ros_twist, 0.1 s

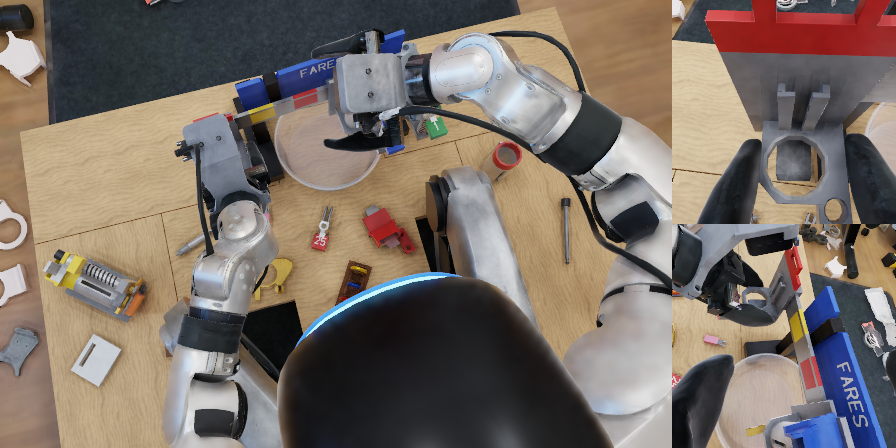R 359 -60 427, 42 70 -58, 90 -26 35, 85. L 392 73 291, 80 -5 -59, -5 -100 1, 49. Camera 118 34 942, 21 -9 -97, -38 -92 0

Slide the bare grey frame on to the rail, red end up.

right_twist: {linear: {x: 0.000, y: 0.000, z: 0.000}, angular: {x: 0.00, y: 0.00, z: 0.00}}
right_gripper: {position: 0.085}
left_twist: {linear: {x: -0.003, y: -0.033, z: 0.001}, angular: {x: 0.00, y: 0.00, z: 0.00}}
left_gripper: {position: 0.007}
